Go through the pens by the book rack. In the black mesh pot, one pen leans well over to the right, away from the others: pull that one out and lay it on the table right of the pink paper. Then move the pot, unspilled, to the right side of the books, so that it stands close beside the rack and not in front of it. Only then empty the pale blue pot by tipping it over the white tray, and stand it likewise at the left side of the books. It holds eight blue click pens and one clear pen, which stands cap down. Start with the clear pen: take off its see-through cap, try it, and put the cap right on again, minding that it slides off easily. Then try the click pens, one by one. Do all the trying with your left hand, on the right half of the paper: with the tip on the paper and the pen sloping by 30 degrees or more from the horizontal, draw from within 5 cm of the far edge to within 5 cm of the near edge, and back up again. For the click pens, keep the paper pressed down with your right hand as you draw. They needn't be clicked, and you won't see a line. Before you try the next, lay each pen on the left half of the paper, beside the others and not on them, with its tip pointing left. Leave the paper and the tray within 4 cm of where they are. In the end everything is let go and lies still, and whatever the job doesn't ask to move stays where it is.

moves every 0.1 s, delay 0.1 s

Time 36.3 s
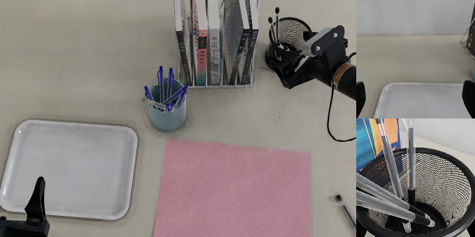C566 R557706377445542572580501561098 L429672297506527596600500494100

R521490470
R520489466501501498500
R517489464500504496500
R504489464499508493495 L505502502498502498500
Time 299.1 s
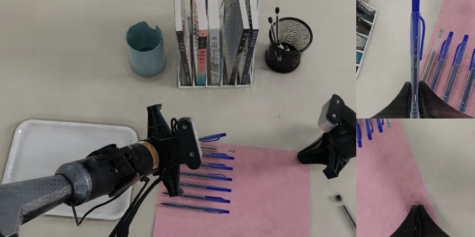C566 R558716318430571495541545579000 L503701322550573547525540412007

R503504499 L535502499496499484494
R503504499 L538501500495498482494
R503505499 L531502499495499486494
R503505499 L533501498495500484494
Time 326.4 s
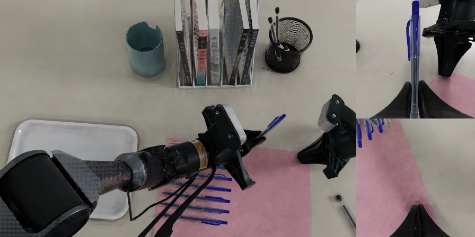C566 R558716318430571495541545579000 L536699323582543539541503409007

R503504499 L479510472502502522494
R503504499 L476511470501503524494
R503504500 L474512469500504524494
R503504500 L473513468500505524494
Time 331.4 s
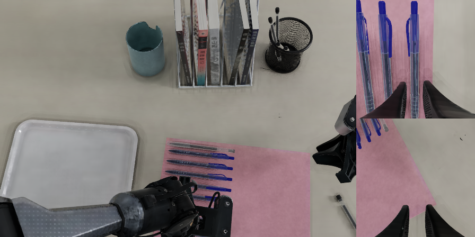C566 R565707317436576510551533579017 L498714282506600500485501401017

R526467493511511494515 L463477522500501503508
R522472494509509495507 L460481522500502504505
R516478495507507496506 L459483522499501504507
R511482496506505497506 L458483521500501504506
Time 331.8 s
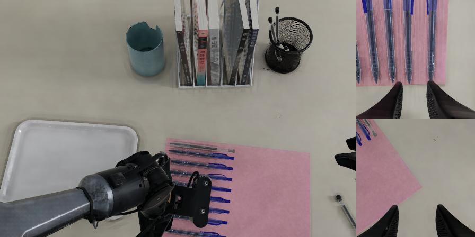C566 R574697315444578528564520574038 L489707288505600500485501401025

R508485496505504498500 L457483522500501503500
R505489497503502498500 L470488514
R503491498 L470488514500500503507
R501493499 L466486516500499503507
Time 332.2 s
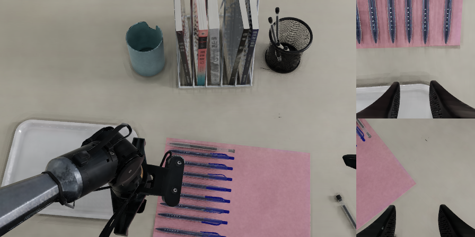C566 R577694314448578534569515571044 L477702296503600500485500401030

R501494499 L460484520
R501494499 L470488514
R501494499 L470487514500500502506
R500495499 L467485517501499502506
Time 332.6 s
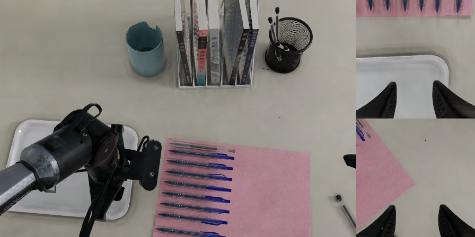C566 R577693314448578535569514571044 L467699301502600500486500401038

R499496499 L462482521
R499497499 L472485515
L474486513501499502506
L475486512501499502506
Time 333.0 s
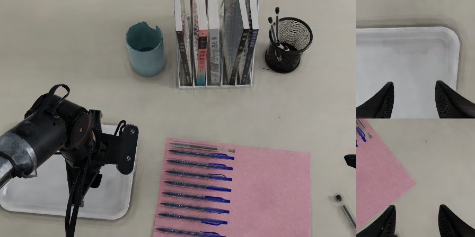C566 R577692313448578535569513571044 L458696307501600500487500401044

L475486513
L477487512
L480489509
L483490507
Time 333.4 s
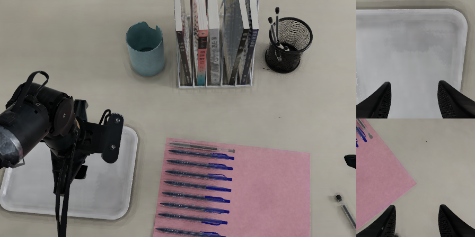C566 R577692313448578535569514571044 L453693310501600500489501401048

L486491506500499502500
L487492505
L487493504
L486494504
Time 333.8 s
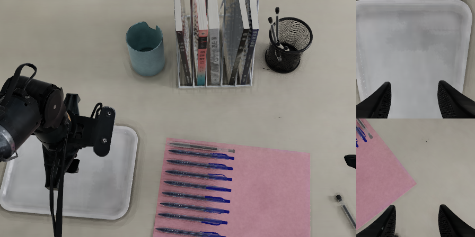C566 R577692313448578535569514571044 L450692312501600501489501401048

L486494504
L489494503
L492495502
L493496501
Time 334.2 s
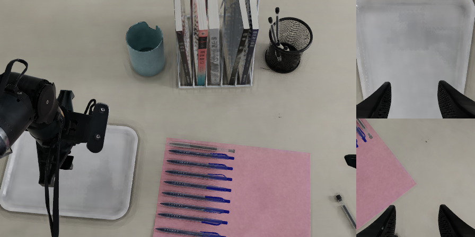C566 R577692313448578535569514571044 L447691314501600501489501401048

L494497500
L494497500
L494497500
L495497500
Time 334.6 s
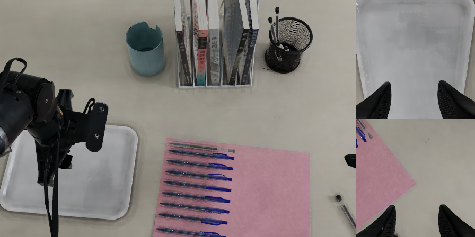C566 R577692313448578535569514571044 L447690314500600501489501401048

L497498500
hold
hold
hold
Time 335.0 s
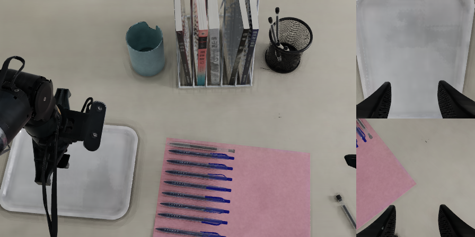C566 R577692313448578535569514571044 L446690314499600501489500401048

hold
hold
hold
hold
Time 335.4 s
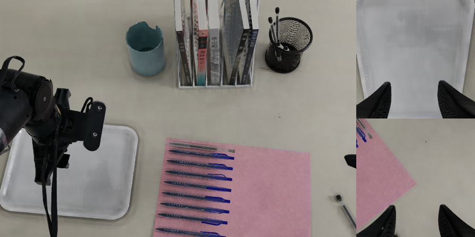C566 R577692313448578535569514571044 L446690314499600501489500401048

hold
hold
hold
hold
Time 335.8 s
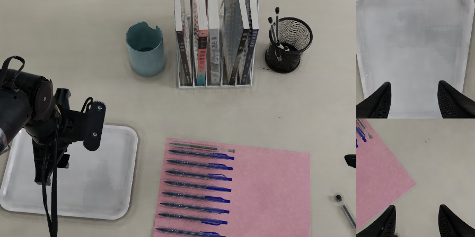C566 R577692313448578535569514571044 L446690314499600501489500401048

hold
hold
hold
hold
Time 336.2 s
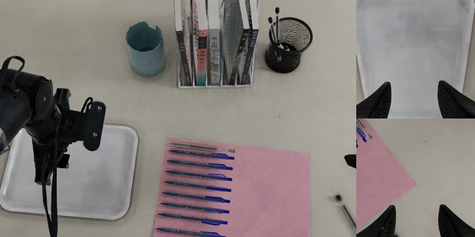C566 R577692313448578535569514571044 L446690314499600501489500401048

done
